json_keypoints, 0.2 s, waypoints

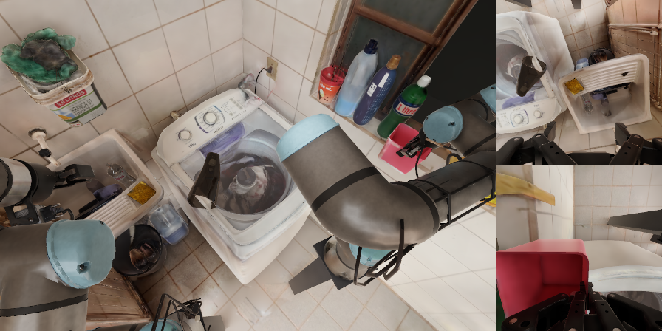R 201 -596 402, 24 4 -97, -34 94 -4, 4. L 372 356 599, 46 -1 -89, -1 100 -2, 88. Camera -19 84 1081, 48 -21 -85, -40 -91 0
{"right": {"points": [172.2, -601.1, 518.6, 204.8, -607.3, 402.7, 196.8, -585.0, 401.6]}, "left": {"points": [316.2, 357.5, 705.3, 371.2, 410.1, 598.0, 372.2, 302.5, 599.8]}}

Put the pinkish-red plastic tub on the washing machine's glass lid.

{"right": {"points": [250.3, -562.2, 479.3, 283.4, -556.5, 363.7, 270.5, -541.3, 362.4]}}
